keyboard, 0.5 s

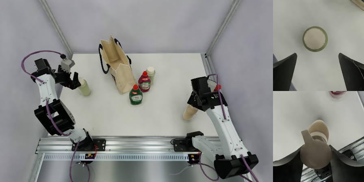R 323 749 365, 32 81 49, 85 -2 -52, 47. L -394 750 523, 39 69 61, 86 -4 -51, 85. Camera 938, -1 86 52, 100 1 0

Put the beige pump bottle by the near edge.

R> f22 s9 k4 z38
